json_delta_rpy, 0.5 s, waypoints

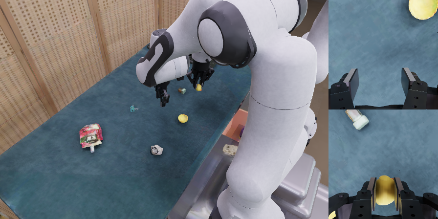R 376 -137 112, 0 0 -100, -63 -77 0, 19. L 468 37 109, 3 0 -100, -81 58 -2, 48. Camera 36 654 864, 38 -56 -74, -83 -56 0

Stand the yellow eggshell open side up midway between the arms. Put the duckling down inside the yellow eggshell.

{"right": {"position": {"x": -13.3, "y": 130.0, "z": -0.2}, "rotation": {"roll": -0.2, "pitch": 0.1, "yaw": -0.9}, "grip": 0.00}, "left": {"position": {"x": 123.0, "y": 37.9, "z": -19.8}, "rotation": {"roll": 0.0, "pitch": 1.8, "yaw": -8.0}}}
